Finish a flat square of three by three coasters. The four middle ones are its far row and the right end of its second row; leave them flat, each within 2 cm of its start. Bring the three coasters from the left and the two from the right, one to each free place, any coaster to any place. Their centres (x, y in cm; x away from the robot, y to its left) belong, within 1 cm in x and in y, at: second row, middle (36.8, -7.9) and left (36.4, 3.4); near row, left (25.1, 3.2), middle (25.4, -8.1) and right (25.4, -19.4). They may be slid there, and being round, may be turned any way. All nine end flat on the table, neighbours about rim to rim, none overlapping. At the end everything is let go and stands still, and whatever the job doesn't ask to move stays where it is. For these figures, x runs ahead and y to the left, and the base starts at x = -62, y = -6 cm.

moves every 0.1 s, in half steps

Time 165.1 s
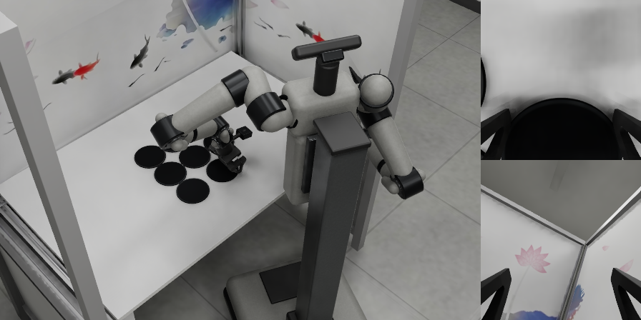C546 R575801633456413523587466537090e622837552 L492893622523596518562500421090e451790556

L483508480
L487508483
L484506484
L482506484497502501500
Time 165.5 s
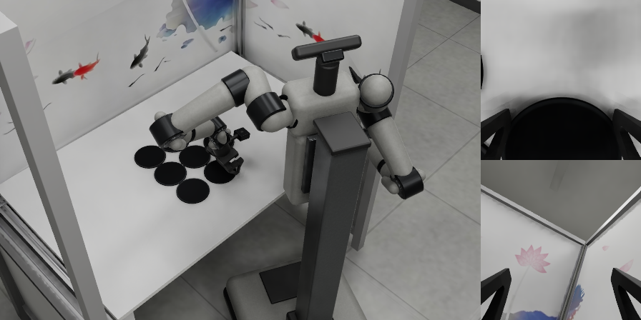C546 R575801633456413523587466537090e622837552 L490893620523596517561499421090e451788555

L484506484
L488504486497504501500
L490504486
L494504487
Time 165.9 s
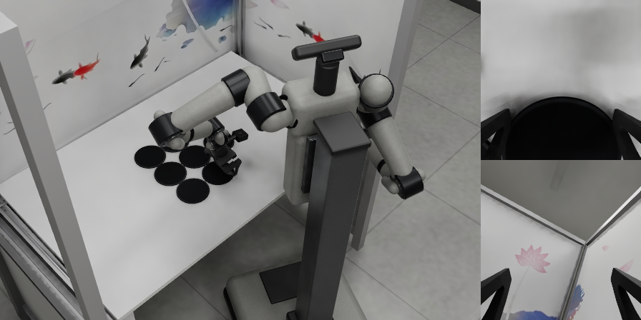C546 R575801633456413523587466537090e622837552 L489893619523596516560499420090e451786554

L496504492
L498504493
L498504493
L498504493
L500504494
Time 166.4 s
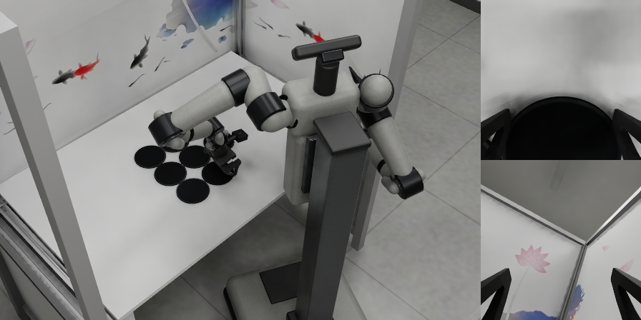C546 R575801633456413523587466537090e622837552 L488893619523596516559499420090e451786554

L499504496
L499502497
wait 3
L513492511
L527484521
L528486517
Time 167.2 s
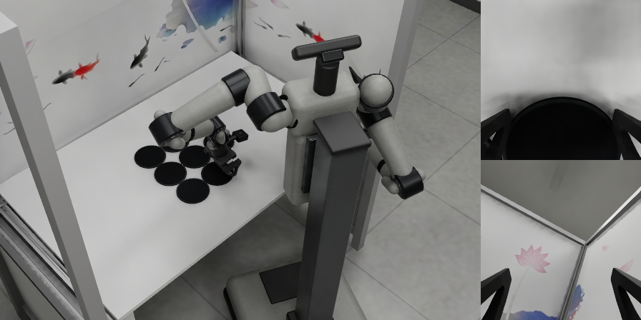C546 R575801633456413523587466537090e622837552 L489892619521597514560499420090e451787555

L529470522501500504500
L529458522497500510500
L524446523496500511500
L515442519496502511500
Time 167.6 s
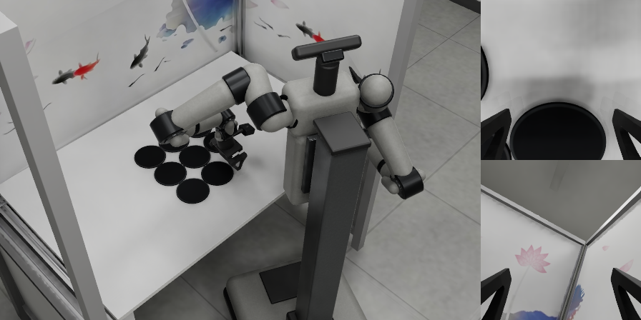C546 R575801633456413523587466537090e622837552 L492886620514599509560499420090e451787558

L509462511498502506500
L508482513
L510494507
L511494506
L510494507
L510494507
